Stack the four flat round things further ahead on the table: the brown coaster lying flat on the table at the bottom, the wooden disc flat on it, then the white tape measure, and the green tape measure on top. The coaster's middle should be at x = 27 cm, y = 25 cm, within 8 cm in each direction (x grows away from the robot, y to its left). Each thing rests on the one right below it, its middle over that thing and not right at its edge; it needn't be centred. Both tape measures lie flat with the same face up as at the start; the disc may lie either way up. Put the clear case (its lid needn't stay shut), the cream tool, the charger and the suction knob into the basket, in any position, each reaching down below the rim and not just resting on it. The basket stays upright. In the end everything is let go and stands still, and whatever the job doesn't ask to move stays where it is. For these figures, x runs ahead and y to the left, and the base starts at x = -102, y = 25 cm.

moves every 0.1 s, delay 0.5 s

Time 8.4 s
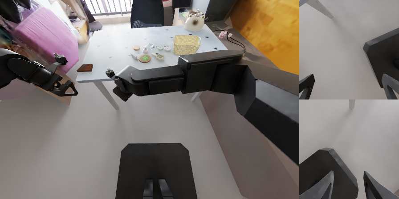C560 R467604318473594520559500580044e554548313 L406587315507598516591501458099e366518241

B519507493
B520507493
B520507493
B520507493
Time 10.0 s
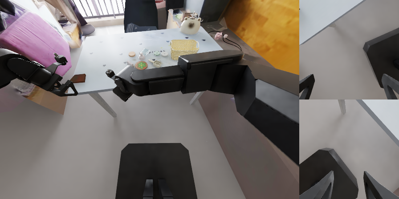C560 R468605316473594520559500581044e555548311 L407588313506598516591501458099e367519239

B519507493
B519507493
B519507493
B519507493
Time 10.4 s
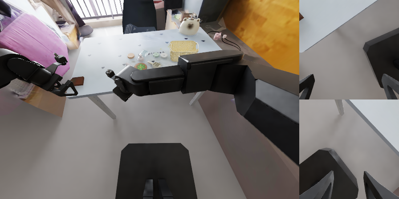C560 R467603315473594520559500581044e555547310 L406587312506598516591501458099e366518238

B519507493
B519507493
B519507493
B519507493
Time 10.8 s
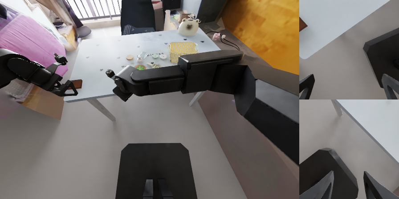C561 R467606321473594519558500582044e554550317 L405589317506598516591501460099e367520242

B519507493
B519507493
B519507493
B519507493
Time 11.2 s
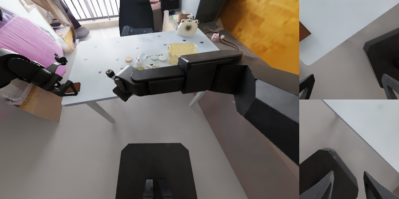C560 R467605318473594520559500581044e555549313 L406588314506598516591501459099e367520240

B519507493
B519507493
B519507493
B519507493
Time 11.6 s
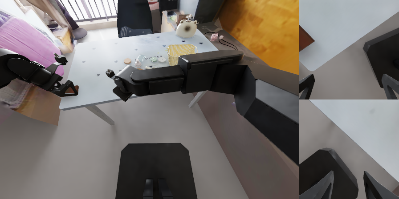C560 R468605315473594519558500582044e555549311 L407588311506598516591501460099e368520236

B519507493
B519507493
B519507493
B519507493
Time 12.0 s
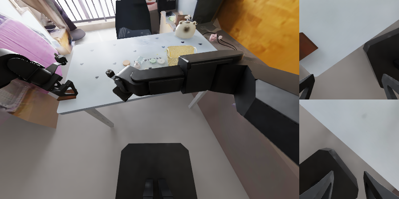C561 R471599315473594520559500581044e559543310 L410582312506598516591501459099e371514237

B519507493
B519507493
B519507494
B519507494
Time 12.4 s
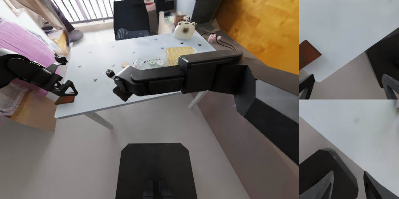C560 R461605314473594520560500580044e548548308 L399588312507598516591501457099e359519238

B518507493
B518507493
B518506493
B519506493
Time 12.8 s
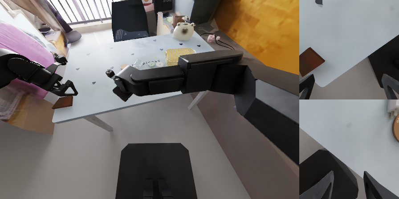C560 R465606316473594519558500581044e553550312 L404589313506598516591501459099e365520238

B519507493
B519507493
B519507493
B519507493
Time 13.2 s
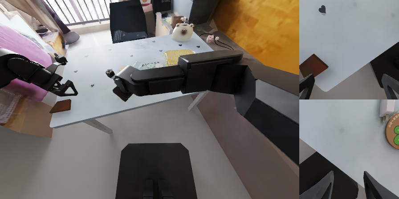C560 R467600316473594520559500581044e555543311 L406583312506598516591501459099e367514238

B519507493
B519507493
B519507493
B519507493
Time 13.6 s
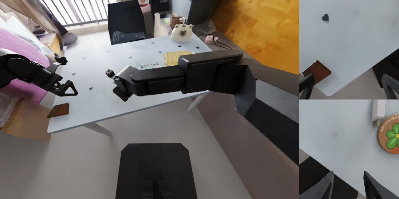C559 R465606316473594520558500581044e552550312 L403589313506598516591501459099e364521238

B519507493
B519507493
B519507493
B519507493
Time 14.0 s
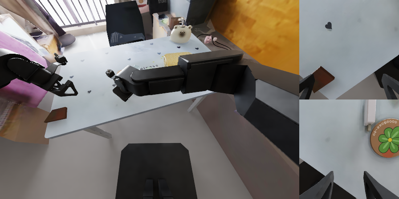C560 R466604318473594520559500580044e553548313 L405587315507598516591501458099e365519241

B519507493
B519507493
B519507493
B519506493
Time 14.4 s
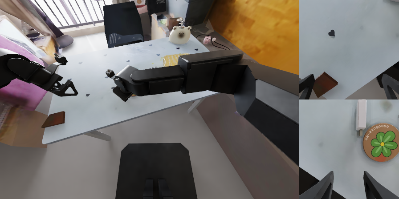C560 R471602321473594519558500581044e558545316 L409585317506598516591501459099e371516242

B519506493
B519506493
B519506493
B519506493
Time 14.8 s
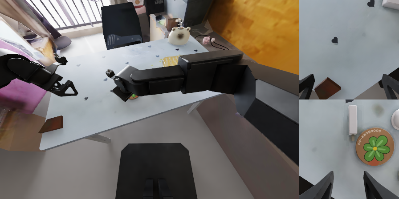C560 R464600315473594520559500581044e551544310 L403584311506598516591501459099e363515237

B519506493
B519506493
B519506493
B519505493
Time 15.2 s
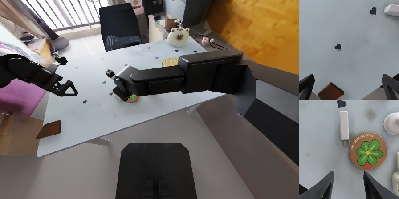C561 R467604316473594520559500581044e554548311 L406587313506598516591501458099e366518239

B519505493
B519505493
B519505493
B520505493
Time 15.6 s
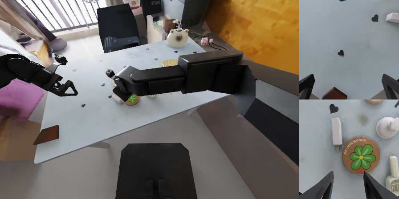C560 R467603315473594520560500580044e554547310 L405586313507598516591501458099e365518239

B520505493
B520504493
B520504493
B520504493
